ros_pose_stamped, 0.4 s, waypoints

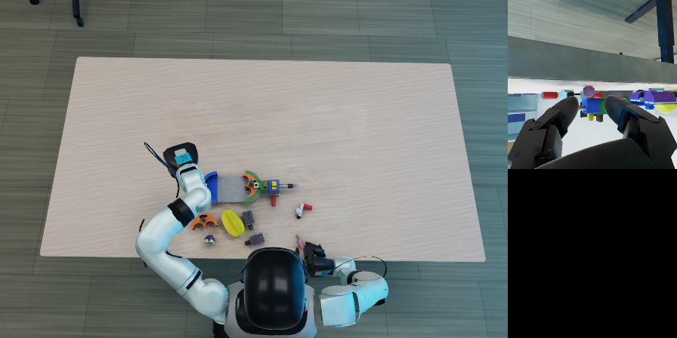R 157 -115 21, 76 41 -49, -47 88 1, 28, tips -11 63 126, -11 99 124, -47 42 56. L 352 236 256, -1 1 -100, 98 20 0, 0, tips 8 77 122, 7 83 125, 46 40 54. Camera 59 57 1200, 30 0 -95, 3 -100 1
right_pose: {position: {x: 0.1574, y: -0.1155, z: 0.0213}, orientation: {x: -0.206, y: 0.839, z: 0.128, w: 0.487}}
right_gripper: {position: 0.0284}
right_thumb: {thumb_x: -0.0113, thumb_y: 0.0634, thumb_z: 0.1264}
right_index: {index_x: -0.0108, index_y: 0.0993, index_z: 0.1242}
right_middle: {middle_x: -0.0469, middle_y: 0.0423, middle_z: 0.0556}
left_pose: {position: {x: 0.3516, y: 0.2357, z: 0.2564}, orientation: {x: -0.632, y: -0.775, z: -0.003, w: 0.007}}
left_gripper: {position: 0.0000}
left_thumb: {thumb_x: 0.0081, thumb_y: 0.0768, thumb_z: 0.1223}
left_index: {index_x: 0.0075, index_y: 0.0833, index_z: 0.1245}
left_middle: {middle_x: 0.0458, middle_y: 0.0396, middle_z: 0.0542}

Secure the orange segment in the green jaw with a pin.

right_pose: {position: {x: 0.1631, y: -0.1161, z: 0.0131}, orientation: {x: -0.205, y: 0.840, z: 0.124, w: 0.486}}
right_gripper: {position: 0.0347}
right_thumb: {thumb_x: -0.0112, thumb_y: 0.0642, thumb_z: 0.1262}
right_index: {index_x: -0.0105, index_y: 0.0983, index_z: 0.1239}
left_pose: {position: {x: 0.3514, y: 0.2353, z: 0.2562}, orientation: {x: -0.630, y: -0.776, z: -0.003, w: 0.007}}
left_thumb: {thumb_x: 0.0080, thumb_y: 0.0773, thumb_z: 0.1220}
left_index: {index_x: 0.0076, index_y: 0.0838, index_z: 0.1248}
